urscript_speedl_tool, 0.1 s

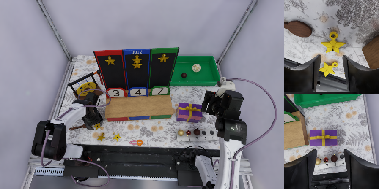R 325 695 362, 11 57 81, 99 0 -14, 58. L -272 966 353, -8 99 9, 83 1 56, 47. Camera 999, 0 86 51, 100 -1 0

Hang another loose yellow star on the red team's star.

speedl(in_tool([0.000, 0.000, 0.000, 0.00, 0.00, 0.00]), a=5) # right
rq_move(79) # right
speedl(in_tool([-0.002, -0.002, 0.012, 0.00, 0.00, 0.00]), a=5) # left
rq_move(113) # left
